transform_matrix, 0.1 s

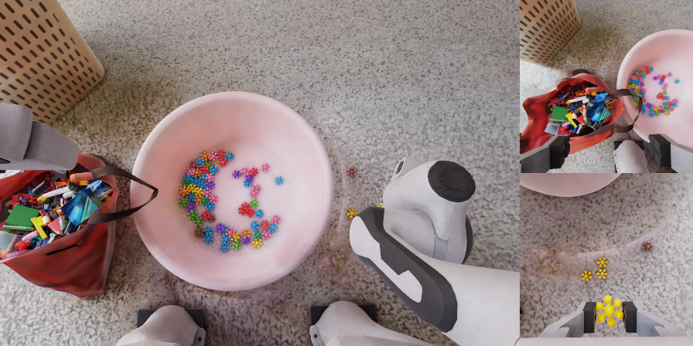R 299 -318 153, 1 -5 -100, 91 -42 3, 25. L 330 341 442, -1 2 -100, -1 -100 -2, 77. Camera 190 -10 871, 27 -1 -96, -2 -100 0
right matrix: 0.422 0.906 0.011 0.299 0.906 -0.421 -0.047 -0.318 -0.038 0.030 -0.999 0.153; gripper: 0.025
left matrix: 1.000 -0.015 -0.005 0.330 -0.015 -1.000 0.021 0.341 -0.005 -0.021 -1.000 0.442; gripper: 0.077

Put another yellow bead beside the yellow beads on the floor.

right matrix: 0.374 0.927 -0.004 0.295 0.927 -0.374 -0.019 -0.336 -0.019 0.004 -1.000 0.063; gripper: 0.021
left matrix: 1.000 -0.015 -0.005 0.329 -0.015 -1.000 0.021 0.341 -0.005 -0.021 -1.000 0.442
